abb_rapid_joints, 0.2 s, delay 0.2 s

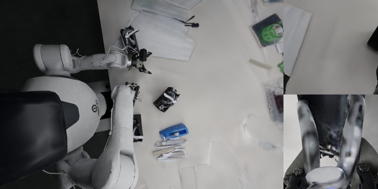R joints 47 -98 -38 -107 -125 -18 -43, 256 47 217, -2 1 -100, -88 48 2, 48. L joints 103 -80 -89 -123 77 -3 -25, 453 231 221, 95 -17 -26, -16 -99 3, 120. Camera 341 14 1036, 1 3 -100, 99 -16 1
T_ROB_R: MoveAbsJ [46.8,-97.9,-37.5,-107.3,-124.9,-18.3,-43.0], vmax, fine, tool0;
T_ROB_R: g_MoveTo 47.7;
T_ROB_L: MoveAbsJ [103.4,-79.6,-89.3,-122.8,77.1,-2.9,-25.4], vmax, fine, tool0;
T_ROB_L: g_MoveTo 120.2;

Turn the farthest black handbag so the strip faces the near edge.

T_ROB_R: MoveAbsJ [46.3,-97.2,-38.1,-108.9,-141.6,-3.4,-45.5], vmax, fine, tool0;
T_ROB_R: g_MoveTo 5.2;
